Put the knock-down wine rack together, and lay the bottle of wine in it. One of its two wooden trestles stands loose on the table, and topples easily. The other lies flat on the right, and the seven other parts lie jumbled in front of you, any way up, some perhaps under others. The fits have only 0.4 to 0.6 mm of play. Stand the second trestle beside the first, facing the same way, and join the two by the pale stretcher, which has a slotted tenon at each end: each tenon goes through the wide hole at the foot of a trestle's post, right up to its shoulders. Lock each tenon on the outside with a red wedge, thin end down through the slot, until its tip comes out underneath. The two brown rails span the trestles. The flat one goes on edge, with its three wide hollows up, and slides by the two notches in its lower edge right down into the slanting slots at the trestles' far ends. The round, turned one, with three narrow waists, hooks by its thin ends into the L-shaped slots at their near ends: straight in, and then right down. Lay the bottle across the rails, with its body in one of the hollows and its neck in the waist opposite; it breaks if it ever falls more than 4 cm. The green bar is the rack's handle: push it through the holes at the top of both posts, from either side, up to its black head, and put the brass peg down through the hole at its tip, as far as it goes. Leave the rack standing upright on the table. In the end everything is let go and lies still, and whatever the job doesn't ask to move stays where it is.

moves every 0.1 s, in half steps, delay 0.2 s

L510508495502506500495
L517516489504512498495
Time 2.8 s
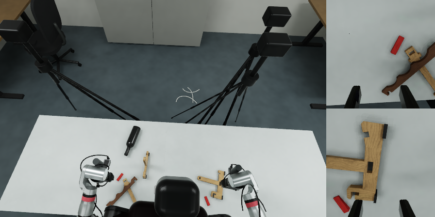C560 R604820282506599512599496484050e610746221 L402806299505597524599498488050e396759231

L538536473506528496500e484478453
L555550464508540497500e481470439
L568566445508552497500
L580574442512558495500
L576570442510552493500
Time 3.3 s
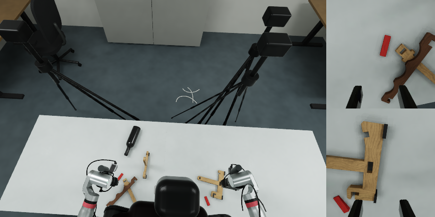C560 R604820282506599512599496484050e610746221 L413816294515594529591498458045e395756222

L567560451508546493500
L544540467506530496500
L526526476502516498500
L511512487502508500500
L506506494
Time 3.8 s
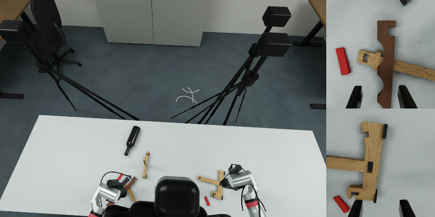C560 R604820282506599512599496484050e610746221 L427828284529591528571499430045e398754211

hold
hold
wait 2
L502512502
L502522504
L506540506
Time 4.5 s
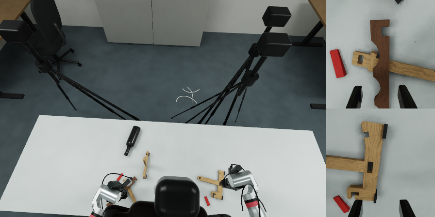C560 R604820282506599512599496484050e610746221 L428830283530591528570499428045e399755210

L509554507
L508546505
L506530506
L502514504500500500460
L502504502500500500460
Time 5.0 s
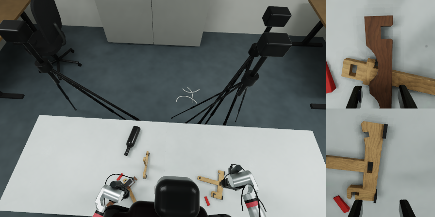C560 R604820282506599512599496484050e610746221 L429840284530591528570499428045e402758212

L500500502500500500470
L500500502500500500470
L500500500500500500470
L500482500
L500466500
L496456502
L496458500
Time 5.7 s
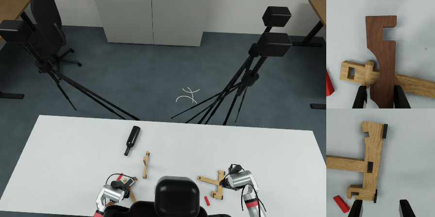C560 R604820282506599512599496484050e610746221 L430837285530591528570499428031e402758212

L496474500
L496492498
L496500498
hold
hold
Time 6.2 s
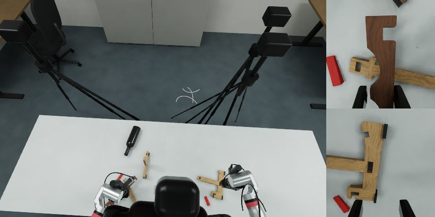C560 R604820282506599512599496484050e610746221 L430832285530591528570499428031e400757212

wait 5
L494500500500492500490
L488500501500484500490
L474504500498464500490
L464506499496448500490
L454508497496438500490
L450508498498430500490
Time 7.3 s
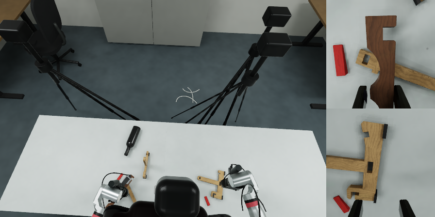C560 R604820282506599512599496484050e610746221 L424833285522592533585499448032e404758210

L448508498498428500490
L450508498496430498490
L450508502496430498490
L450508504498428500490
L452508502498428500490
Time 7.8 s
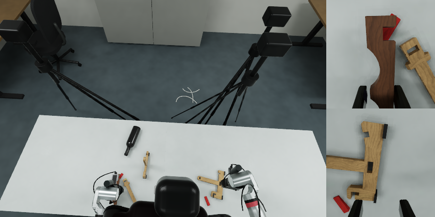C560 R604820282506599512599496484050e610746221 L410835284497593537599498511032e413763208

L452508502498430498490e508514525
L452506504498430498490e494510531
L448504502496434500490
L460514503498446502490
L472526504500458500490
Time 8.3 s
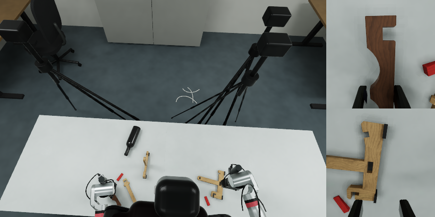C560 R604820282506599512599496484050e610746221 L396836283476594524571500571032e417768213

L488534503500478498490e487500515
L496534504500492500490e479494508
L500520500
L502506498
hold
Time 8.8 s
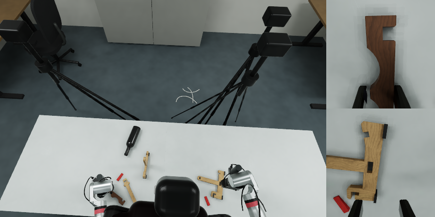C560 R604820282506599512599496484050e610746221 L392843283471594519555500583032e417769218

hold
R494494502504506496492 L502500502500502500514
R488490505505514492492 L502500502500502500514
R471478508511528483500 L502488500500502500511
R457468511516540477500e496506506 L504474500e481488491
R443460518522546472500e494512527 L514450493500502500493e477484482
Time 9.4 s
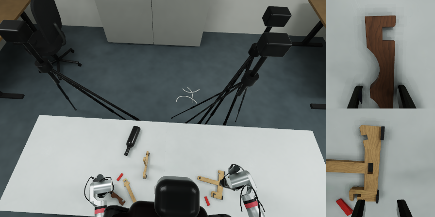C560 R602817282516598515595489470042e609748222 L392842283471594519556500583044e416769217

R443456520524550466500 L523432486500506500493
R426462526526552466500 L562454475502514502500
R414468530526552468500e528400709 L592480463502522502500
R410476533525560458500e479368782 L621500451500528500500e520480440
R401480538530574450500e395372811 L621502451502530502500e512476445
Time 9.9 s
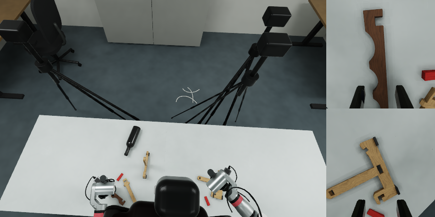C560 R585809287545588518569479431042e605749238 L404831279472593523564500577037e416765210

R437498537535586437500e347388782 L623504451502532502500
R473510542542596425500e319420732 L623504451502530502500
R541536539546598416500e341460658 L615502455502526500500e512488475
R591560535550592418500e372498590 L603502460502524498500e499492488
R608572524541574435500e414524534 L568502473500520500500
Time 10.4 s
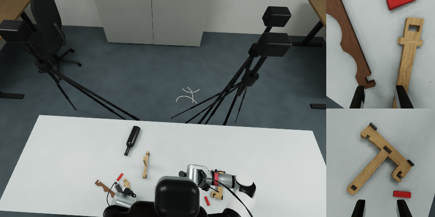C560 R570815289570571498522477405042e592740273 L434831268477592533581500558037e422762199

R592570503525550460500 L545502483500512500500
R558550494512532479500 L519500493
R533534491505520488500 L508502495e479502514
R514516497504508494500e484504505 Le479502516
R504504498e492494507
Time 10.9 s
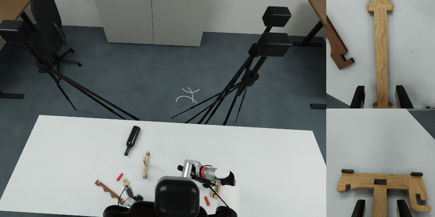C560 R589830291586545476473500404042e576744281 L444832264480591535586499551037e422761197

hold
hold
hold
hold
R506510498 L500510502
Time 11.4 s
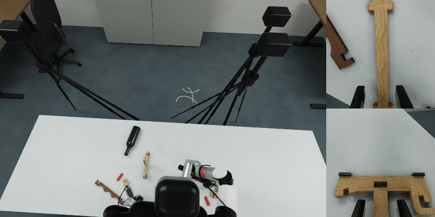C560 R590831291586544475472501404042e574745281 L444832264480591536587500550037e420761199

R512520495 L500522502
R521538492 L496540506
R525550490 L495554508500498502500
R523542490 L495544508e490512525
R516530493 L497530508e484508523
R508516497498500500460 L496514506500502500463
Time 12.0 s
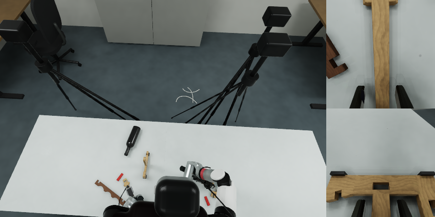C560 R593838290586544475472501404042e573748279 L444841264479591535586500550037e420762201

R504506498498500500460 L498504502500500500463
R502500498500502500472 L498500502500500500478
R502500498500502500473 L498500502500500500480
R502500498500500500473 L498500500502500500480
L498500500502500500480
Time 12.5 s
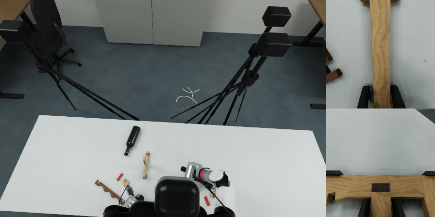C560 R595841289586544475472500404028e572750278 L444843265479591535586500551021e418763203

R500484500 L498482498
R500466500 L498464498
R500456504 L500458502
R500456504 L500458500
R500474502 L500476500
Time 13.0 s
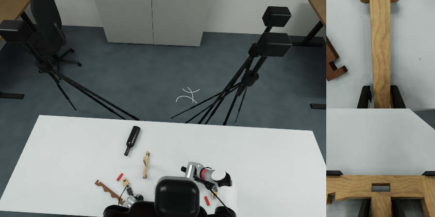C560 R595836289586544475472500404028e575748279 L443838265479591535586500551022e418763203

R498492502 L500492500
hold
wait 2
R492498503503500508490 L502484502500504500490
R486496505503500516490 L504468504500510500490
R473494512509500533490 L521442518500530500490
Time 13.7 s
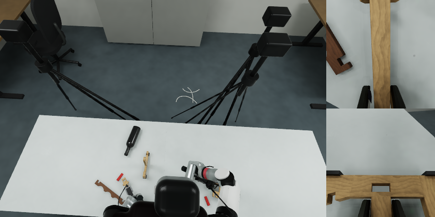C560 R594833289585546475472500404028e581743279 L443833265480591535587500550022e416763204

R459492515514500547490 L536420529500546500490
R449488518516498559490 L558442550502562498490
R441486518517498565490 L571474559502572498490
R441484516517498567490 L573490565502574498490
R443486514517498567490 L573496565502576500490e505526598
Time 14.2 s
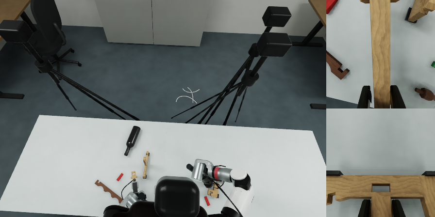C560 R583831293556581484473499404028e596731275 L454821273497592540600501506022e413766215

R445486514517500567490 L571498565502576500490e510520602
R443486516517500567490 L573498565500574498490
R445484516517500565490 L573498567502574500490
R445484514517502565490 L573496567504574500490
R455488511514502557490e520516450 L573496563502574498490
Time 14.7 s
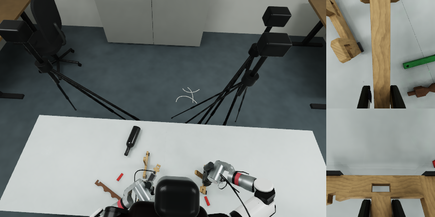C560 R565827298496600499477498403028e612721261 L473821289524592531579500439022e414770241

R477496510509504535490e511524463 L541496541502542500490
R477498508507504534490 L541496541502540500490e510478577
R475494510508502531490 L532502524500532500490e503480562
R467494513509504533490 L539496545504542500490
R451492512509500537490 L560502548500566500490
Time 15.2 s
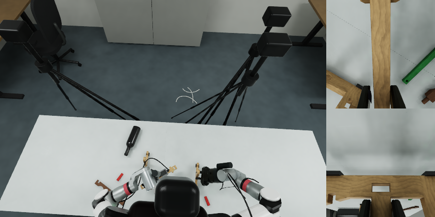C560 R555824301458590509478500402028e615725251 L486820300536592518544500410021e419767262

R454498507504502526490 L562510558502568500490
R466502507501504510490 L558524546500562500490
R482500505 L536532527500540500490
R492498501 L519532515500522500490
L508522501500510500490
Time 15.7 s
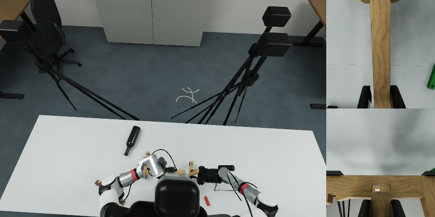C560 R546823303442581513477500403028e614734247 L499825310539592496492500400021e426762277

L506506502
L506498500
L504498498
L504500498
hold
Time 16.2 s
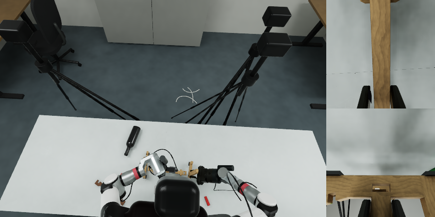C560 R545823303442581513477500403028e614734248 L499828311539592495487500401021e428761278

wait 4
R494502502
R488502503
R484502503502498502490
R484502503
R492502503
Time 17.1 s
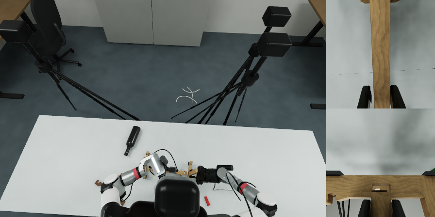C560 R544824303442580513478500402028e613734248 L500828311539592495487500401021e428761278

hold
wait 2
R500502500
R496502500500502502490
R494500500
R492500503
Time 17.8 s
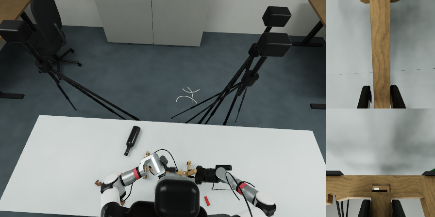C560 R542824304441580514478501402028e613735249 L500828311539592495487500401021e428761278

R494496504
R496494504
R498492506
R498492506
R498492506
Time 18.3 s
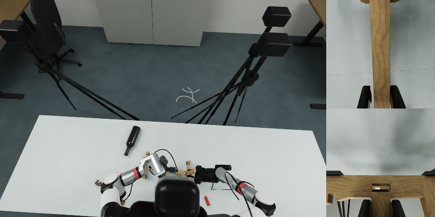C560 R542824304441580514477501403028e613735249 L499828311539592495487500401022e428761278

R498492506
R496492506500496494490
R492492507499492488490
R488494505501490486490
R486494505501492486490
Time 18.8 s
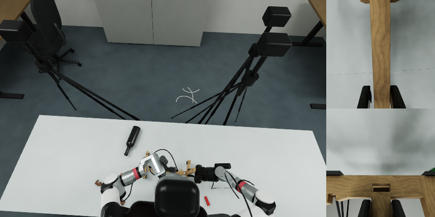C560 R541823305445583511480500402028e612733252 L499828311539592495487500401022e428761278

R486494503499492488490
R486494503499490488490
R484496503502494494490 L504498502
R484496501 L504498502
R486496501 L504496502
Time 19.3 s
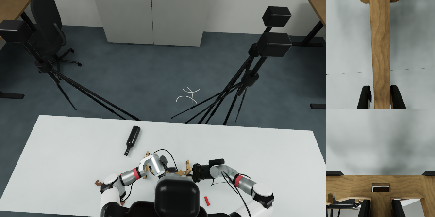C560 R540823305454589507486501401028e611729258 L499828311539592495488499401022e428761278

R486494501 L506496502
R488494501 L506496502
R488494501 L506496502
R488494501 L506496502
R488494501 L506496502
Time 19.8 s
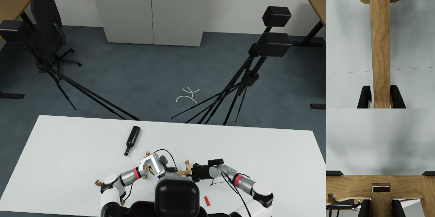C560 R540823305455589508486501401028e611728259 L499828311538592494488499401022e428761278

R488494501 L506496502
R488494501 L506496502
R494496500 L506496502
R500496498 L506496502
R506498498 L506496502
R510500497 L506496502
R508500497 L504496502
R504500500
R502500500
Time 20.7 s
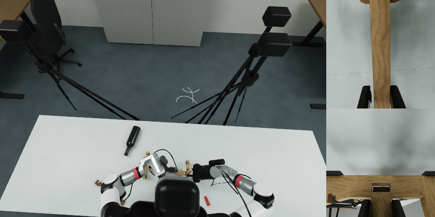C560 R541823305453588508486502401028e612728258 L499828311539592494487499401022e428761278

hold
hold
hold
R500500498500502504490
R502500498501504508490
R504502498501506510490
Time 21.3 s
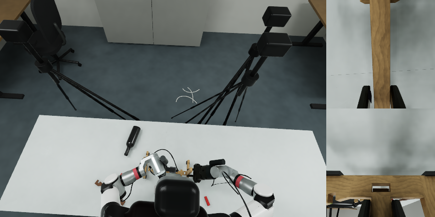C560 R541823305453588508486502401028e612729257 L500828311539592494487500401022e429761278

R506504496501508512490
R508504493499508514490
R508504493499508514490
R508504495501508510490
R506504496501506508490
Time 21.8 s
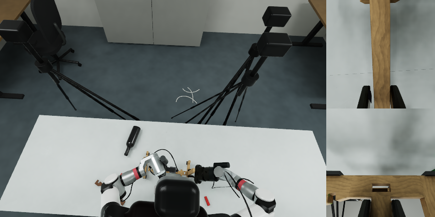C560 R542823304445583511481501402028e613732252 L500828311539592494487500401022e429761278

R502502498500504506490
hold
hold
hold
hold
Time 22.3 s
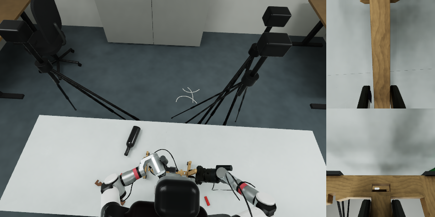C560 R543824303441580513478500403028e613735248 L500828311539592495487500401022e429761278

R498500502
R494500502
R492500503
R490500503
R494496502
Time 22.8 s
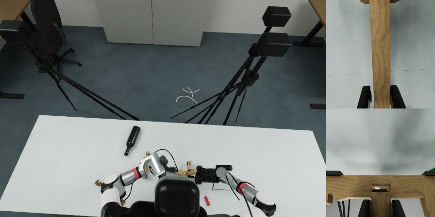C560 R542824304441580514477500403028e613735249 L500828311539592495487500401022e429761278

R496494502
R498492504
R498492506
R498492506
R498494506
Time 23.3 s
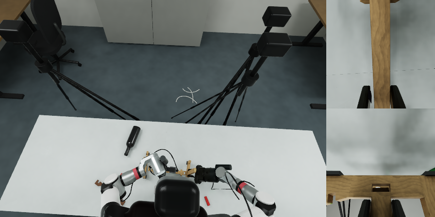C560 R542823305441580514477500403028e613734250 L500828311539592495487500401022e429761278

R496494506501496492490
R492496505501492486490
R490494505501490486490
R490496503499490486490
R490498503499490486490
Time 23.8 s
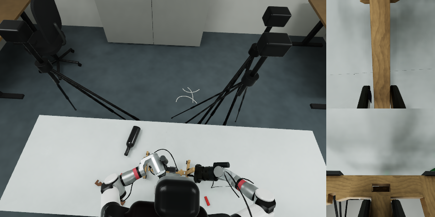C560 R541822305447584511481500402028e612731254 L500828311539592495487500401022e429761278

R488498503501490488490
R490498501501494492490
R490500501
R494500500
R496500500
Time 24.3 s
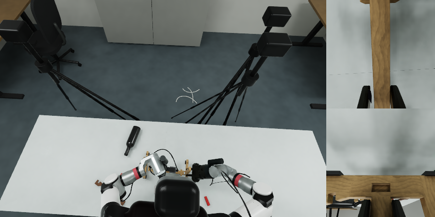C560 R539822305454588507486501401028e611728259 L500828311539592495487500401022e429761278

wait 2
R490500501
R484500503
R474498504
R468498504
R466496505
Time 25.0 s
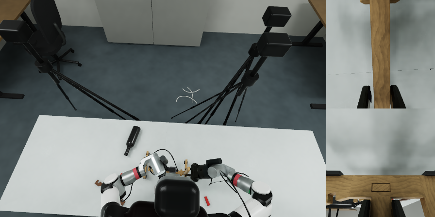C560 R537823306455589507486501401028e610728261 L499828311539592495487500401022e428761278

R466492503 L508498497
R470490502 L512496497
R474490502 L516494497
R476490502 L518494497
R476490502 L518494497
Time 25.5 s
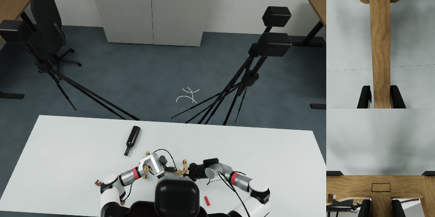C560 R535824306456590507486501401028e609729263 L497829311537593495488499401022e428761278

R478490502 L518494497
R478490502 L518494497
R478490502 L518494497
R478490502 L518492497
R482494501503498508490 L518492497
R486500501501498510490 L518494497
R472500502501500508490 L520492497500502494490
R460496505 L520492497500502494490
R456492505 L522492496500502494490
R454488505 L526490496499502492490
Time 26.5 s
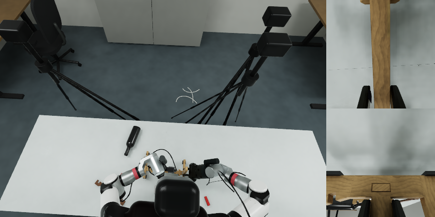C560 R534825306454589507486501401028e608731262 L496829311536593495488499401022e428761278

R460486503502498506490 L530488496499502492490
R464484503503498508490 L532486496499502490490
R466482503503498508490 L534486493501502490490
R466484503501498508490 L536486493501502490490
R466484503501498508490 L536486495499502490490
